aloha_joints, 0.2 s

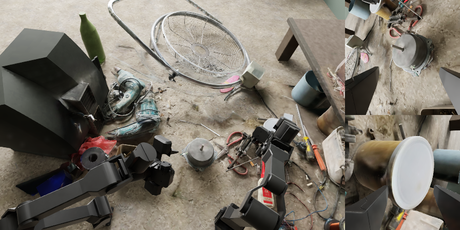R joints -31 84 46 0 0 -89, 351 -445 128, 68 -41 -61, 52 -33 79, 52. L joints -57 51 46 -30 0 60, 164 -19 219, 45 -68 -58, -70 14 -70, 69. Camera -85 -18 898, 54 2 -84, 7 -100 3
[-0.990, 0.888, 0.800, -0.528, -0.003, 1.039, 0.80, -0.543, 1.459, 0.804, -0.004, -0.001, -1.561, 0.60]

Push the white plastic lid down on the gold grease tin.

[-0.990, 0.888, 0.800, -0.528, -0.003, 1.039, 0.81, -0.547, 1.480, 0.831, -0.012, -0.011, -1.567, 0.61]
